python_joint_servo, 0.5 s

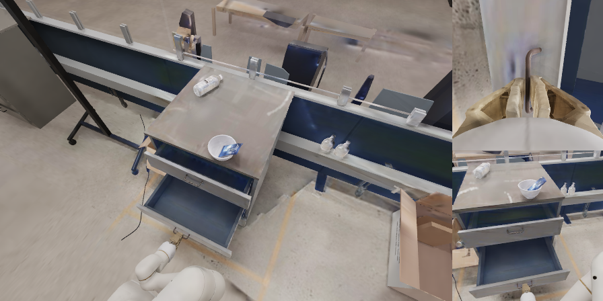R joints -12 70 71 132 -141 90 31, 450 17 -403, 83 12 -54, 54 9 84, 4. Camera 391 -336 814, 46 32 -83, 57 -82 0
arm.servo_j([-0.212, 1.221, 1.233, 2.303, -2.468, 1.570, 0.545])
arm.gripper.move(0.004)

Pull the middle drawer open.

arm.servo_j([-0.236, 1.236, 1.250, 2.312, -2.469, 1.567, 0.524])
arm.gripper.move(0.000)
